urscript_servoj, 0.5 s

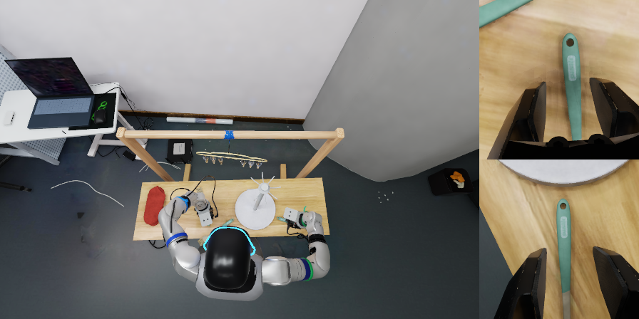R joints -15 -59 20 18 3 1 64, 200 -261 54, 11 40 -91, 96 -30 -1, 39. L joints -77 48 -110 27 9 -37 -41, 198 142 27, -30 -13 -94, -37 93 -1, 38. Camera 62 -15 1161, 37 1 -93, 5 -100 1
servoj([-0.2577, -1.0383, 0.3476, 0.3146, 0.0455, 0.0225, 1.1173]) # right
rq_move(131) # right
servoj([-1.3376, 0.8434, -1.9184, 0.4730, 0.1598, -0.6489, -0.7181]) # left
rq_move(134) # left

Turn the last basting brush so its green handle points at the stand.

rq_move(130) # right
servoj([-1.2951, 0.7867, -1.9262, 0.5708, 0.1836, -0.6799, -0.6823]) # left
rq_move(147) # left
